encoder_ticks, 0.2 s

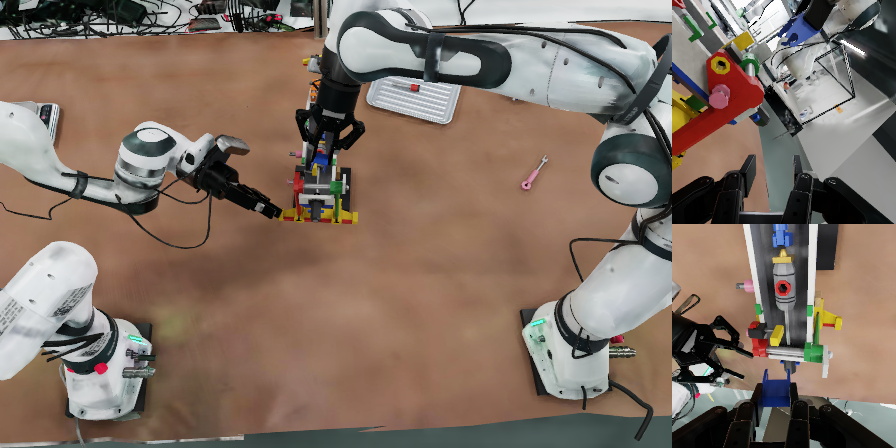R joints 27 15 25 -95 23 104 51, 295 22 349, -41 25 -88, -13 -97 -22, 29. L joints 57 60 -79 -148 -37 135 71, 229 130 242, -56 -83 -6, -44 24 87, 40. Camera -271 20 1221, 43 -2 -90, -4 -100 0
2359,2214,2337,963,2315,3233,2625,29,2692,2735,1150,361,1630,3589,2858,40

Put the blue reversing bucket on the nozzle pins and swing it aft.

2409,2291,2344,1047,2261,3152,2708,0,2682,2714,1156,363,1647,3593,2855,41
